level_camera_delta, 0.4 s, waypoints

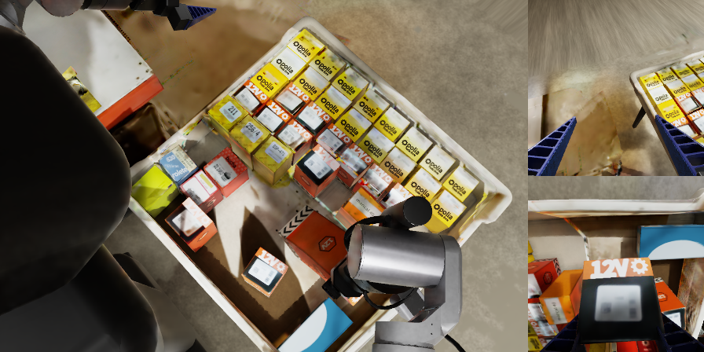R 142 944 102, -3 100 3, -72 0 -70, 67. L -114 859 582, 74 56 37, 44 1 -90, 103. Camera 1104, 0 96 26, 100 0 0

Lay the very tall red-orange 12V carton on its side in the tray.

R503520497500500500461
